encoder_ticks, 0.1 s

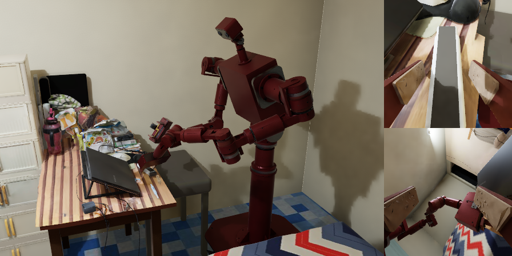R joints 124 -95 -69 -64 109 80 -50, 549 -197 182, 55 74 39, 58 0 -81, 74. L joints 0 103 5 -43 -91 34 26, 623 -95 22, 18 -65 -74, -97 -26 -1, 58. Base. Camera 1025 1528 841, -35 -87 -34, -93 37 0
3463,972,1266,1315,3288,2959,1474,74,2051,3221,2101,1553,1011,2436,2346,58,0,0,2048

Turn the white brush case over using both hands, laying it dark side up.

3463,972,1266,1315,3288,2959,1474,74,2051,3216,2101,1544,1015,2436,2339,58,0,0,2048
